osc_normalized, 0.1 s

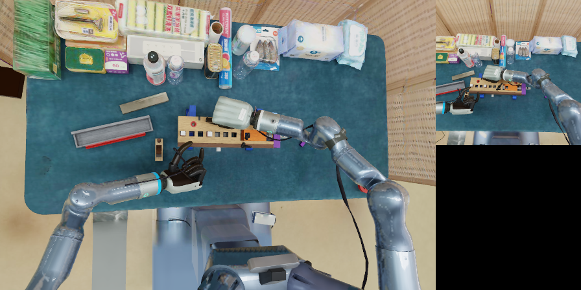R 449 88 156, -36 23 -91, 26 96 14, 0, tips -13 101 103, -34 106 135, -40 78 98, -55 78 85, -68 79 71. L 374 165 223, 91 -40 -8, -35 -67 -66, 48, tips -4 92 126, 12 129 148, 17 79 86, 33 80 75, 51 81 70. Camera 352 246 948, 4 -20 -98, -1 -98 20

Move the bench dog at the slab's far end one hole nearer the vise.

[0.000, 0.000, 0.000, 0.000, 0.000, 0.000, 1.00, 0.000, 0.000, 0.000, 0.000, 0.000, 0.000, 0.000, 0.000, 0.000, 0.000, 0.000, 0.000, 0.000, 0.000, 0.000, 0.016, 0.023, 0.006, -0.109, 0.097, 0.098, -0.07, 0.000, 0.000, 0.000, 0.000, 0.000, 0.000, 0.000, 0.000, 0.000, 0.000, 0.000, 0.000, 0.000, 0.000, 0.000]
